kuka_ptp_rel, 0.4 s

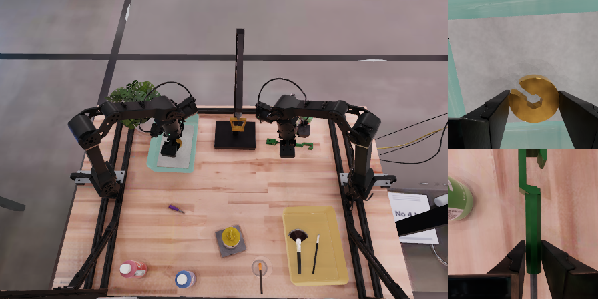R joints -35 114 77 -69 8 152, 188 -230 55, -4 -29 -96, -99 11 1, 13. L joints 40 105 65 -53 -2 -134, 190 222 52, 0 4 -100, 99 -13 -1, 44. Camera -296 12 1025, 43 2 -90, 1 -100 -1

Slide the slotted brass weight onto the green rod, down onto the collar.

R: GRIP(0.0)
L: PTP_REL {A1 -0.10, A2 -1.42, A3 2.70, A4 -4.22, A5 -0.01, A6 -0.12}
L: GRIP(30.7)
